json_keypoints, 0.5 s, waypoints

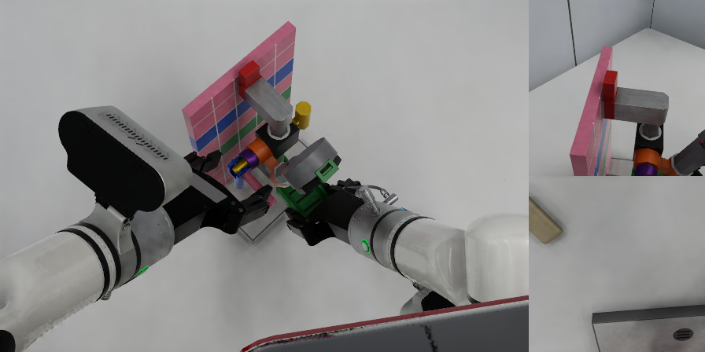R 329 -40 105, 52 30 -80, -50 87 0, 46. L 326 49 233, 48 -57 -67, -72 -69 7, 58. Camera 100 55 831, 35 -6 -93, -16 -99 0
{"right": {"points": [266.7, -75.6, 201.7, 345.0, -68.3, 105.3, 312.1, -11.4, 105.3]}, "left": {"points": [268.9, 118.0, 312.7, 298.4, 22.5, 235.6, 354.6, 76.2, 230.0]}}

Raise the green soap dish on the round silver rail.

{"right": {"points": [275.0, -83.6, 207.3, 337.8, -52.5, 109.5, 326.3, -35.9, 109.4]}, "left": {"points": [268.9, 118.0, 312.6, 297.9, 22.2, 235.6, 354.9, 76.6, 229.9]}}
